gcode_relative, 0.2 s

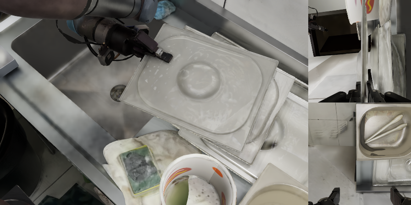R 370 -344 415, 46 0 -89, -1 100 0, 88. L 553 307 80, 17 -98 8, 11 -6 -99, 11. Camera 154 -5 758, 36 32 -88, 66 -75 0

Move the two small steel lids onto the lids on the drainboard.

T2 G91 G1 X1.6 Y0.0 Z11.7 A0.4 B0.1 C1.0 S0.0
